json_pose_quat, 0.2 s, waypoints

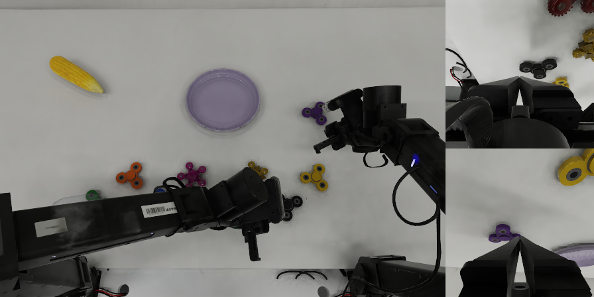R 335 -253 53, 48 24 -85, -44 90 1, 0. L 127 -98 57, 5 -63 -78, 100 9 -1, 0. Camera 4 -6 700, 41 1 -91, 0 -100 -1
{"right": {"position": [0.335, -0.253, 0.053], "rotation": [0.270, -0.217, 0.936, 0.068], "gripper": 0.000}, "left": {"position": [0.127, -0.098, 0.057], "rotation": [0.243, 0.637, 0.696, -0.227], "gripper": 0.000}}

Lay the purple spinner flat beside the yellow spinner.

{"right": {"position": [0.351, -0.255, 0.050], "rotation": [0.257, -0.219, 0.939, 0.062], "gripper": 0.041}, "left": {"position": [0.127, -0.097, 0.057]}}
